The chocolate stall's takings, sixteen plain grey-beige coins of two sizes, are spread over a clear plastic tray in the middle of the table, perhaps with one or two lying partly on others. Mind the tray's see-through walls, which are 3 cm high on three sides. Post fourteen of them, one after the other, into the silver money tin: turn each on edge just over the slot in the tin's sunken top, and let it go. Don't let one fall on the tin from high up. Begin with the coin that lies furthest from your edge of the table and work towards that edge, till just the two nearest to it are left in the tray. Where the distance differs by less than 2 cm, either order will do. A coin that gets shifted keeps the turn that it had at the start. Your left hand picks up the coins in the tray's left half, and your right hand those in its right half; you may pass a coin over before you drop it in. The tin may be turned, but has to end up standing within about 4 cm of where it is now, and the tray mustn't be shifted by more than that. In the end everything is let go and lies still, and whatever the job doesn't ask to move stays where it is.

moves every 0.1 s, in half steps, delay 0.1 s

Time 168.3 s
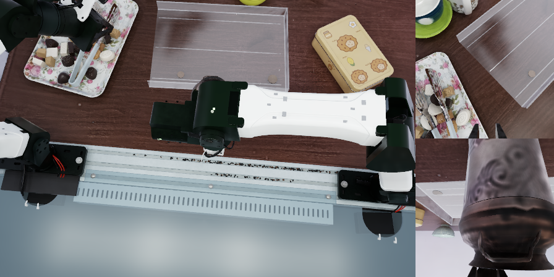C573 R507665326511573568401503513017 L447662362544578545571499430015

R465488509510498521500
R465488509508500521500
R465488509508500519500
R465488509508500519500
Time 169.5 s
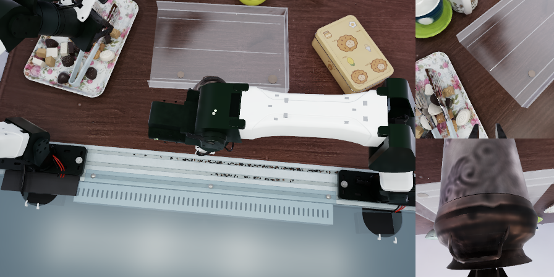C573 R503664327504571570401493513017 L447662362544578544571499430015

R500492502
R500494500
R500494500
R500496500
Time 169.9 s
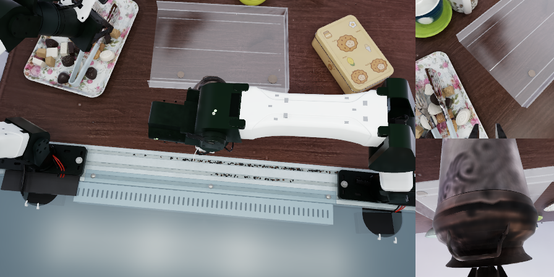C573 R503664327504571571401493513017 L447662362544578544571499430015

R500496500
R500496500
R500496500
R498496500
R498496500
R498496500
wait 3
R502500500500500500519
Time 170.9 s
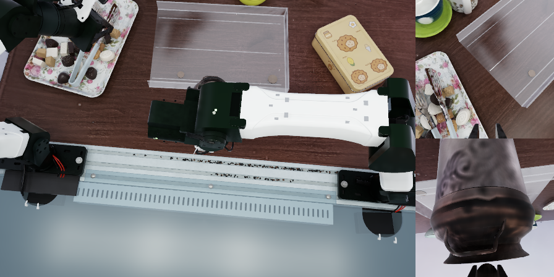C573 R503664327504571571401492513017 L447662362544578544571499430015

R502500500500500500519
R502500500500500500514
R502500500
R502490500
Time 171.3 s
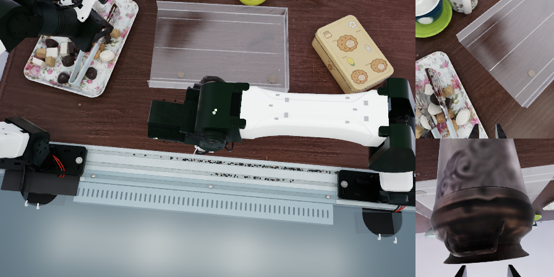C573 R503664327504571571401492513035 L447662362544578544571499430015

R502480500
R514456505497508508500
R527434510491514515500
R556434517481536536500
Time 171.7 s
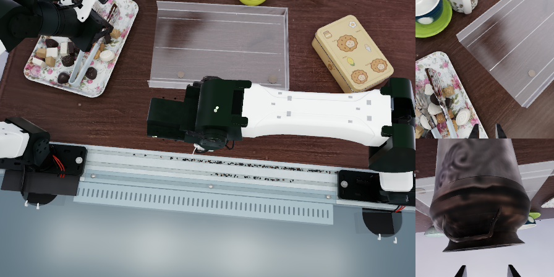C573 R503660327503571571401491513035 L447662362544578544571499430015

R578436523469554557500
R597454529459574576500
R603482527453584583500
R596512519450590585500
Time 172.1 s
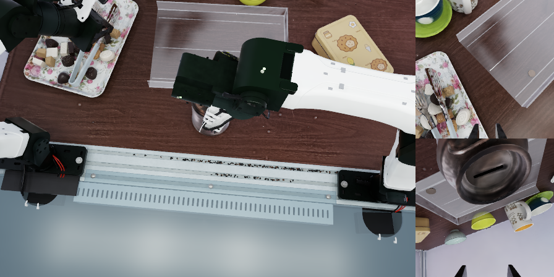C573 R518647333499579561416466543035 L447662362544578544571499430015

R580532517448592589500
R568538516448594593500
R562534518453596595500
R554528519457592594500
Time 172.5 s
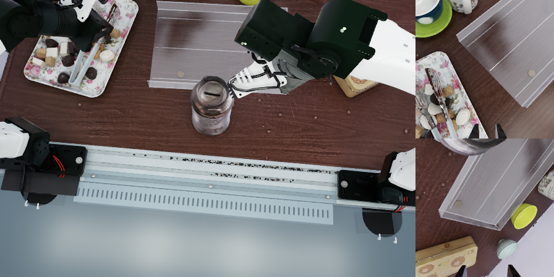C573 R536650338492588547462454580035 L447662362544578544571499430015

R546526520460590592500
R540528520464584588500
R534528523468578583500
R530528523471570577500
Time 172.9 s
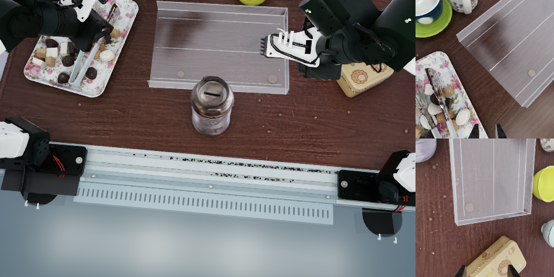C573 R550653342478588542518461590035 L447662362544578544571499430015

R528524525475566573500
R524522526480558566500
R523520526484554562500
R521518526487548555500
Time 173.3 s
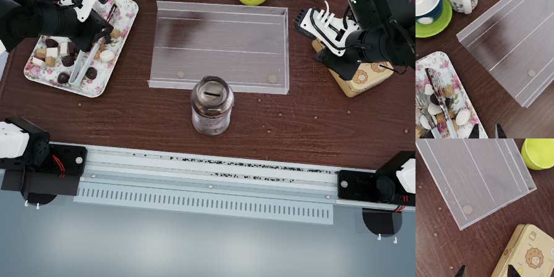C573 R560657345469584544556478580035 L447662362544578544571499430015

R521516526489542551500
R521516526492536543500
R520516524493530537500
R516516523495524529500
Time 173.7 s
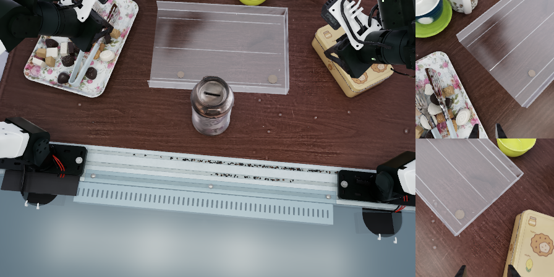C573 R567659348467580549575491566035 L447662362544578544571499430015

R514516523496518524500
R510516519498514518500
R508516517499510516500
R501514512499506514500
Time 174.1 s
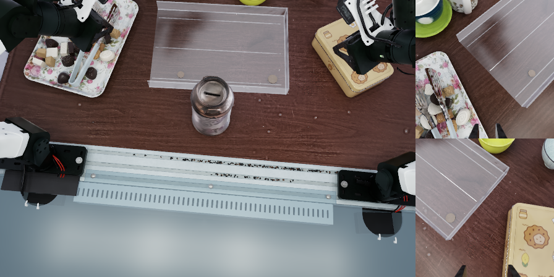C573 R572660350468579552581495558035 L447662362544578544571499430015

R497512510499504512500
R491510509499502512500
R487510507499500512500
R486510505499500512500
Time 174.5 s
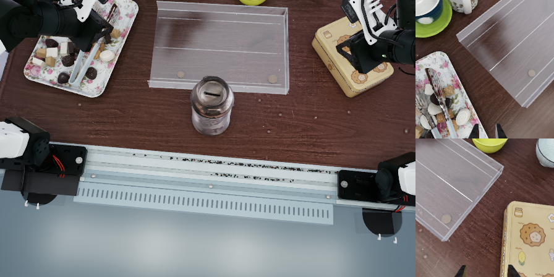C573 R573660351468579553583495556035 L447662362544578544571499430015

R488510505497500512500
R488512505497498510500
R488510505499498510500
R490506503499498506500
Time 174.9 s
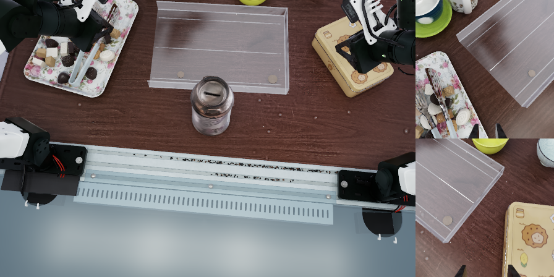C573 R572661351466578553583498556035 L447662362544578544571499430015

R492506503
R496502502
hold
hold
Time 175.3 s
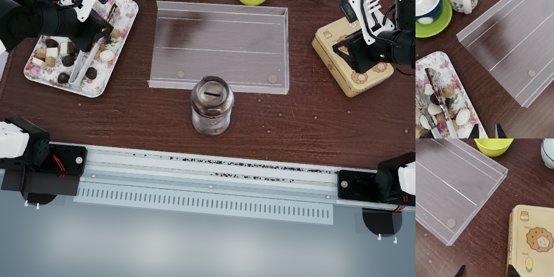C573 R571662352464577553582500557035 L447662362544578544571499430015

hold
hold
hold
hold
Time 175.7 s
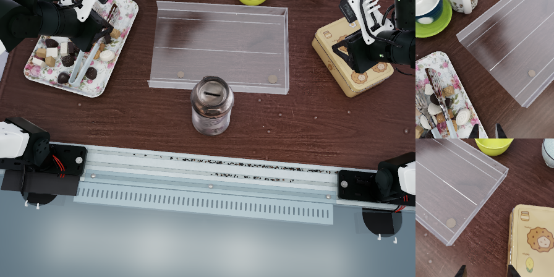C573 R571662352464577552583500557035 L447662362544578544571499430015

hold
hold
hold
hold
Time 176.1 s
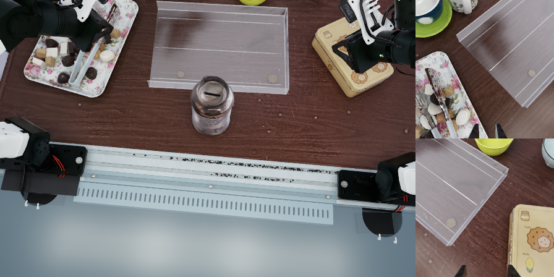C573 R571662352464577552583500557035 L447662362544578544571499430015

hold
hold
hold
hold
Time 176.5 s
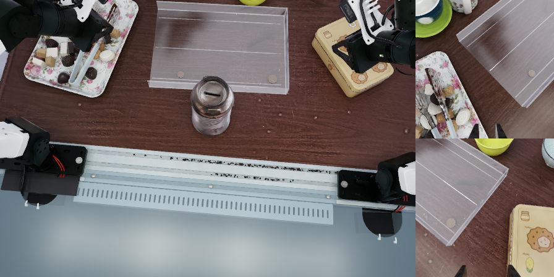C573 R571662352464577552583500557035 L447662362544578544571499430015

done
